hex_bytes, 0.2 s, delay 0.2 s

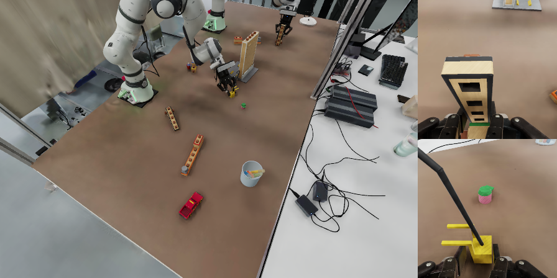R 137 830 950, 42 62 -66, -85 1 -53, 41. L 565 786 1560, -33 71 -62, -88 -1 47, 32. Camera 850, -1 82 58, 100 1 0

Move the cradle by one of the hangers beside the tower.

800800800800800800876800800800800800800F14
